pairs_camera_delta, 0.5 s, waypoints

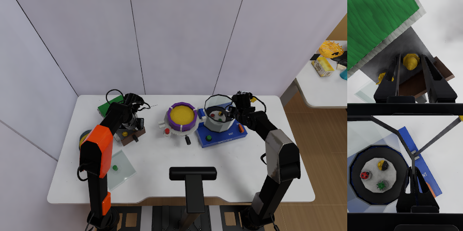R 309 -20 968, 13 -16 98, 97 20 -10, 4. L -185 57 941, -1 28 96, 100 2 0, 32. Camera 943, 2 -53 -85

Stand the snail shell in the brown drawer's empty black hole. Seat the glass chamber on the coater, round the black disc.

R: position x=+0 y=+5 z=+8 rotation rx=-1.1 ry=+0.1 rz=-0.2 grip=-4 | L: position x=+1 y=-13 z=-21 rotation rx=+0.5 ry=+0.1 rz=-0.1 grip=-1
